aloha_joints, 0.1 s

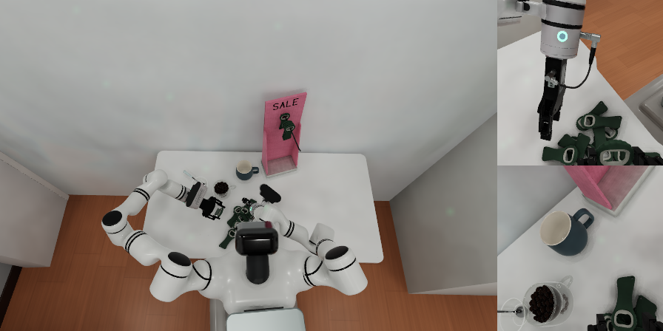R joints 37 129 -128 -99 1 89 103, 342 16 148, 48 18 -86, -48 -76 -43, 47. L joints -41 -66 -47 -73 -127 70 -66, 287 148 219, -15 -64 -75, -87 44 -21, 45. Camera -107 21 1411, 46 0 -89, -3 -100 -1
[-0.709, -1.144, -0.823, -1.268, -2.217, 1.221, -1.146, 0.73, 0.647, 2.252, -2.236, -1.735, 0.026, 1.559, 1.797, 0.77]

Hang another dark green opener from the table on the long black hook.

[-0.657, -1.138, -0.830, -1.108, -2.354, 1.373, -1.209, 0.00, 0.913, 2.258, -2.269, -1.625, 0.302, 1.719, 2.033, 0.79]
